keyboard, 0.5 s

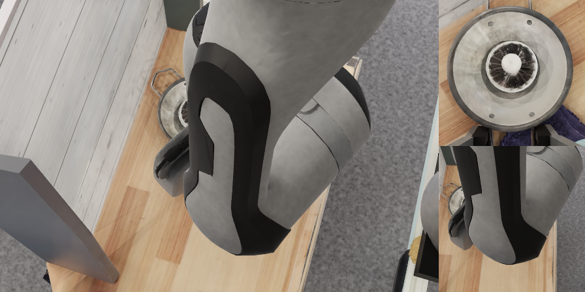R 11 773 273, 0 100 0, 73 0 68, 37. Camera 804, 0 94 33, 100 0 0

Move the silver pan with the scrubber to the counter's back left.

> d3 r26 s14 q5 x6
